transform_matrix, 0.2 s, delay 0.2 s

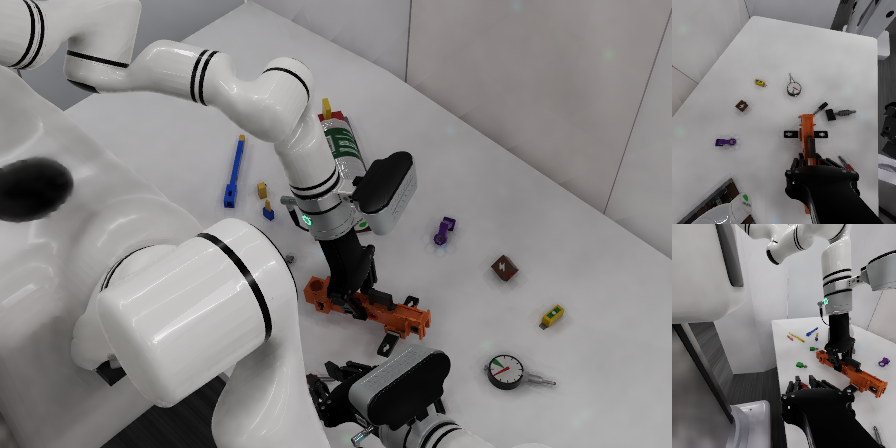R 203 -122 93, 10 87 -48, 99 -11 0, 23. L 329 -65 63, 12 -28 -95, -95 -31 -2, 19. Camera -194 -531 1012, 47 46 -75, 70 -71 0
right matrix: 0.051 0.994 0.101 0.203 0.473 -0.113 0.874 -0.122 0.880 0.003 -0.476 0.093; gripper: 0.023
left matrix: 0.291 -0.950 0.116 0.329 -0.906 -0.313 -0.285 -0.065 0.306 -0.022 -0.952 0.063; gripper: 0.019

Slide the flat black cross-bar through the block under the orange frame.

right matrix: 0.052 0.994 0.101 0.203 0.473 -0.113 0.874 -0.123 0.880 0.002 -0.475 0.093; gripper: 0.022
left matrix: 0.356 -0.927 0.122 0.331 -0.884 -0.376 -0.277 -0.084 0.303 -0.010 -0.953 0.036; gripper: 0.000
